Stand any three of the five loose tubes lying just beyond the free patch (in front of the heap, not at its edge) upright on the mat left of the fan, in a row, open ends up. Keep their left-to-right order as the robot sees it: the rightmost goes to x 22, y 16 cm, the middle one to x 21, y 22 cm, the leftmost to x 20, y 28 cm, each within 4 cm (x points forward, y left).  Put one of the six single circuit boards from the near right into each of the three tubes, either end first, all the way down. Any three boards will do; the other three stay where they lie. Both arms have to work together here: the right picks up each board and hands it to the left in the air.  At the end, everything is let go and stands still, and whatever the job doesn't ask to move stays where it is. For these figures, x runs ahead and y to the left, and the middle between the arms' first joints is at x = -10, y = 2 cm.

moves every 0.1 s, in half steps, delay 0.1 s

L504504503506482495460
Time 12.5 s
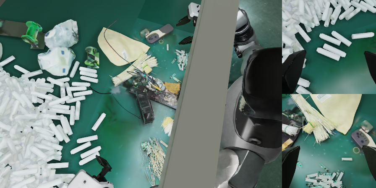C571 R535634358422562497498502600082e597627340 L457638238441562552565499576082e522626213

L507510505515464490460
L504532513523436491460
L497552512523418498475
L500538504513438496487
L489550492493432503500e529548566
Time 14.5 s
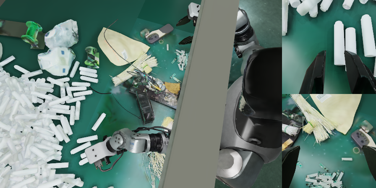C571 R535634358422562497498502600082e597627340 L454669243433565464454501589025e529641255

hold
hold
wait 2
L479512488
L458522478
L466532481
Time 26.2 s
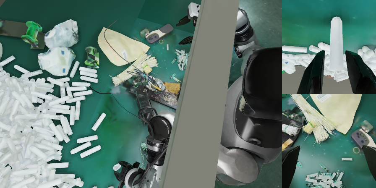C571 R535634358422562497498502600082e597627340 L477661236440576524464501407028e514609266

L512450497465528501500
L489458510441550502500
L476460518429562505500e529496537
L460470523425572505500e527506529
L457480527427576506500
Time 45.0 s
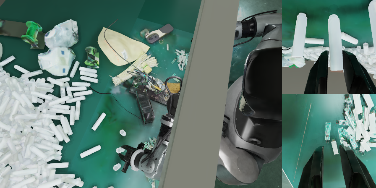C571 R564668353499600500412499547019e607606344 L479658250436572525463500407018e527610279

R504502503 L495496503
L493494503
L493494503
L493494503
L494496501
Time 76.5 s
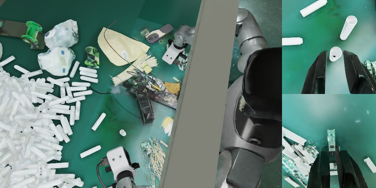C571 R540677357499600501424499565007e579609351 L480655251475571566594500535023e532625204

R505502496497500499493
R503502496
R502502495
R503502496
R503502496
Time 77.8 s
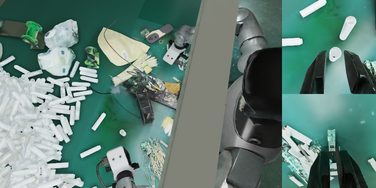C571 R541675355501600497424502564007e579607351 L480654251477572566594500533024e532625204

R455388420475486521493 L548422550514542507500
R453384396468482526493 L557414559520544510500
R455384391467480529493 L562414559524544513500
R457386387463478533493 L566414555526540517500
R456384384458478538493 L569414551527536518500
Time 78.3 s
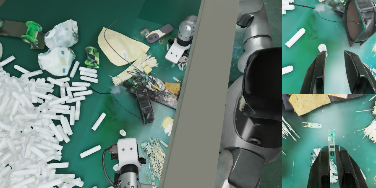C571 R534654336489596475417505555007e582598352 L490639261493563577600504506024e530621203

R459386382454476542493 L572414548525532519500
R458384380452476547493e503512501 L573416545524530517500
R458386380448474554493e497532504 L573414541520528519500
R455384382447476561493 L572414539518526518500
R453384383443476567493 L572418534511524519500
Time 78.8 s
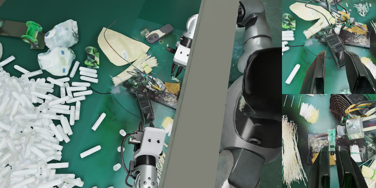C571 R527632310471574439408496539007e582600352 L504621271504549587597520485024e529620204

R451388379441476570493 L572422530506524517500
R454414395448480563493 L562438528500522513500
R460438411457486554493 L552454526496520511500
R472470451478494533493 L530482517494512501500
R485486478493498519493 L514500507496504495500
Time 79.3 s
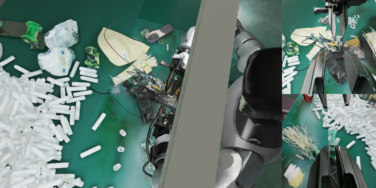C571 R518614286461528412409472532007e574614350 L517605278510547588588537470024e521611207

R493494499502502508493 L503506501498500492500
R494492501501502506493
R496492500
R496492500
R496494500
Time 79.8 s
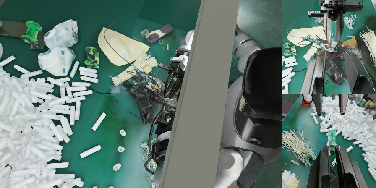C571 R517613285460525412411469532007e573616349 L518606278512548587588535468024e521610207

R497496499
hold
hold
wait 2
L501508517
L504516536
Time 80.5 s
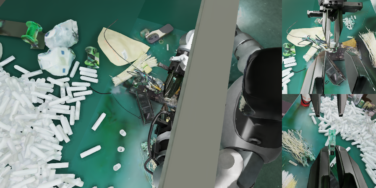C571 R517613285459524412411467532007e573616349 L518605279512548587589534469024e520610208

L506520537
L508522530
L504516518
L503510512
L503506505
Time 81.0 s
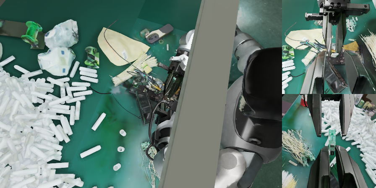C571 R517613285459524412411467532007e573616349 L519608285513547587589533469024e517610211

hold
hold
hold
hold
hold
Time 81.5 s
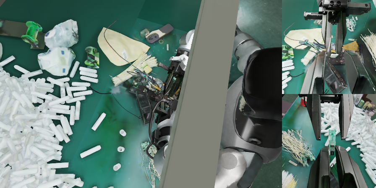C571 R517613285459524412411467532007e573616349 L519609285513548587589533469024e517611212

L502498499501500502476
L500498500501500502476
L502498499500500500488
L502500499500502500493
L502500499500502500493
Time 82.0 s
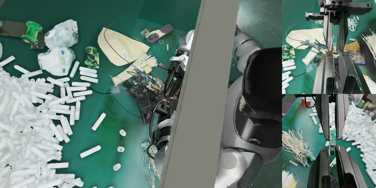C571 R517613285459524412411467532007e573616349 L518609285511548587589534470007e517610212

L502500499500502500493
hold
hold
hold
hold
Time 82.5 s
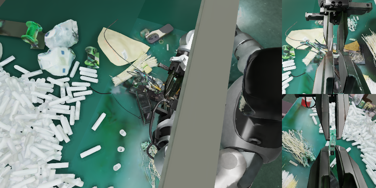C571 R517613285459524412411467532007e573616349 L519609285512548587589534469007e517610212

R498500501500500500514
R498500501500500500512
R500500500500500500509
L494500501
L496502500
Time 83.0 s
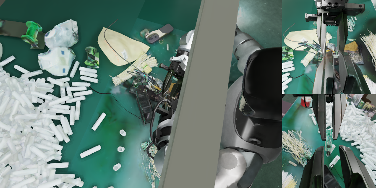C571 R517612285459524412411466532018e573616349 L519609285514548587588534468007e518611211

L496502500
R505504515 L483506477496492500493
R509508529 L470508452491488500493
R507504534 L445524422489482501493
R505500529502502504500 L428532410493478503493
R506498531504508500500 L416542403494474505493
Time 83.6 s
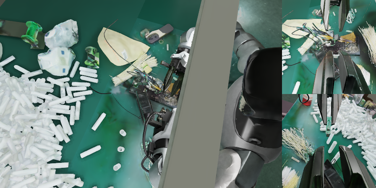C571 R518614289460524412411468532018e577616349 L514614276511553584592526472007e524613206

R508500536509514496500 L411542403495472509493
R511496537513516494500 L410548404495468504493
R510492535513516494500 L411554403494466501493
R508492536509516496500 L413558402490462494493e532498484
R508494536505514496500 L417562400489458487493e522486485
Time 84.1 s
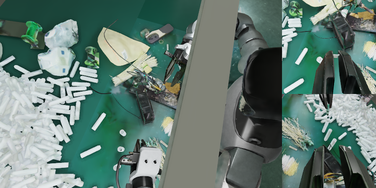C571 R519615297451533419414469540018e584612351 L497626255493556583597522493007e535621200

R508496536502510499500 L419562399487454477493
R506498537499508503500 L419564401487450473494
R505498538497508508500 L434562414481450469494
R502500541496508511500 L452558428480454467494
R499502540494508512500 L475544457485472478493e490474498
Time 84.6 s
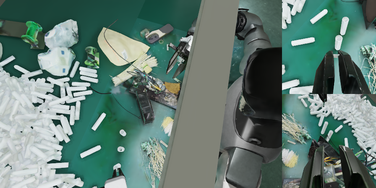C571 R521616305445533423417470546018e590612349 L480640235477566572596504527007e536618199

R499504540493508512500 L490532478493486490493e498484496
R500506533494508512500 L500520496
R500508529495508509500 L500512504
R501504515498504505500 L502506504
R501502506
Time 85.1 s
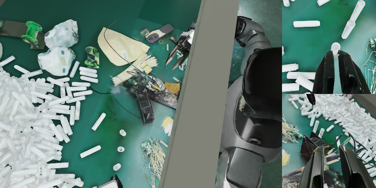C571 R521617312438525425422468554018e595617347 L478646231475571566593499536007e535616199

hold
L499494503
L499494503
L499496503
L499496503
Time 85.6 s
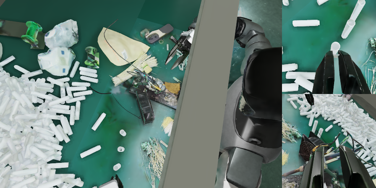C571 R521617313438524425422467554018e595618346 L478647231475571566593499536007e535616199

L501496502
hold
hold
hold
hold
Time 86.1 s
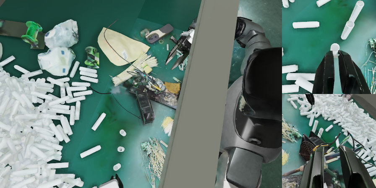C571 R521618313438524425422467554018e595618346 L478646231475571566593500536007e535616199

L495508518
L490512536
L492520539
L498528528
L500524513
L501518506
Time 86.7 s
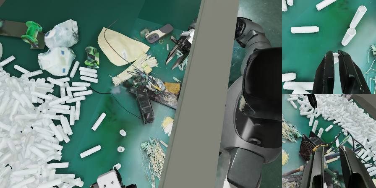C571 R521618313438524425422467554018e595618346 L476648237475571566593500536007e533618200

L501514502
L498514501
L500518500
L499522498
L499522498
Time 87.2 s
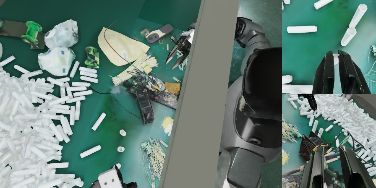C571 R521618313438524425422467554018e595618346 L476651238475570567594499535007e533619200

L500524496
L504532494
L505536491495498494493
L506534490495498494493
L507532488494496492493
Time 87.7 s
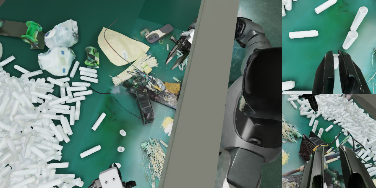C571 R521618313438524425422467554018e595618346 L475651239473568569594503533007e533620201

L510532489493496490493
L510530489493496490493
L510530489493496490493
L510530489493496490493
L510530489493496490493
L510530489493496490493
L510530489493496490493
L510530489493496490493
L510532489493496490493
L510532489493496490493
L510530489493496490493
L512520488495496489493
L512508488495496489493
L511508490495496489493
L511508495496498491493
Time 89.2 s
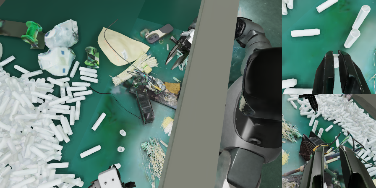C571 R521618313438524425422467554018e595618346 L475651238473569567594503534007e533620201

L509510496498498492493
L507508497497498495493
L507504497
L505502497
L503496496
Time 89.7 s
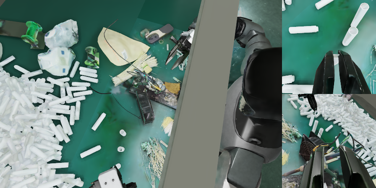C571 R521618313438524425422467554018e595618346 L476651237474571566594501535007e533619200

L504490498
L502484499
L502478504
L501478502
L500478504
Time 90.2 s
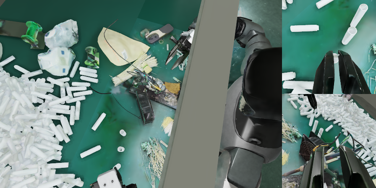C571 R521618313438524425422467554018e595618346 L476648236474572565593500536007e533617200

L505480491
L510484480
L510486475
L508484479
L505486482
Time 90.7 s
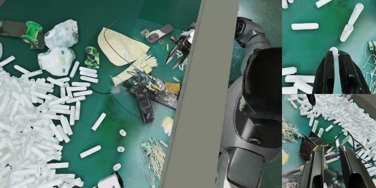C571 R521618313438524425422467554018e595618346 L478645233475572565593500536007e535615199

L504490485
L500498491
L499508494
L498514496
L501518497
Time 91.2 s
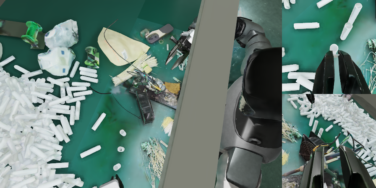C571 R521618313438524425422467554018e595618346 L478644231475571566593500536007e536615198

L501516497
L501510497
L501508497
L501508497
L501506497
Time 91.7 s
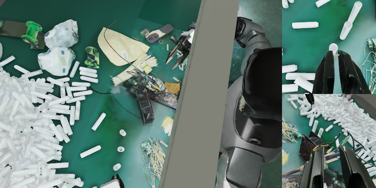C571 R521618313438524425422467554018e595618346 L479645231475571566593500536007e536616198

L501506497
L499504498
hold
hold
hold
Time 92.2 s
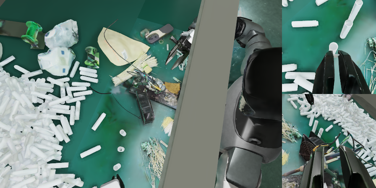C571 R521618313438524425422467554018e595618346 L479646231475571566593500536007e536616198

L491506518
L484514536
L489522536
L497526526
L501522511
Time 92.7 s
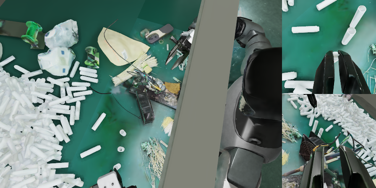C571 R521618313438524425422467554018e595618346 L476648236474571566593500536007e534617200

L500514504
L501512502
L498510501
L500514500
L500516500
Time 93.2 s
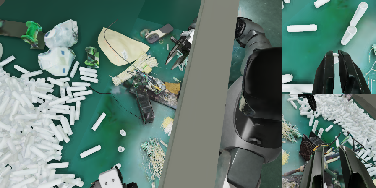C571 R521618313438524425422467554018e595618346 L476651237475571566593499536007e533619200

L500516500
L501518497
L501518497
L501520497
L501514497
